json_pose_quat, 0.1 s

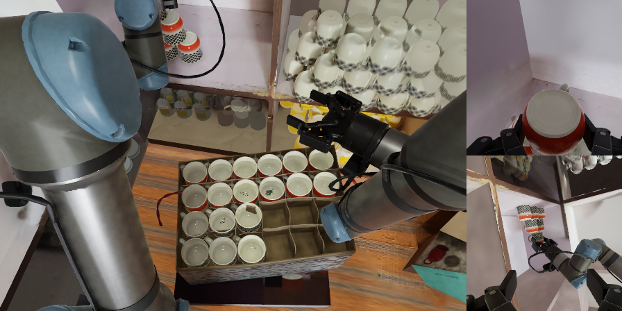R 485 -51 185, 50 86 -11, -84 52 15, 88. L 787 343 177, 78 25 -58, 28 -96 -4, 68. Camera 74 -1 756, 44 11 -89, 12 -99 -6
{"right": {"position": [0.485, -0.051, 0.185], "rotation": [0.551, -0.318, 0.674, 0.374], "gripper": 0.088}, "left": {"position": [0.787, 0.343, 0.177], "rotation": [0.084, -0.881, -0.117, -0.451], "gripper": 0.068}}

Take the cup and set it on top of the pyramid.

{"right": {"position": [0.485, -0.051, 0.186], "rotation": [0.551, -0.318, 0.675, 0.374]}, "left": {"position": [0.787, 0.343, 0.170], "rotation": [0.085, -0.881, -0.116, -0.451], "gripper": 0.028}}
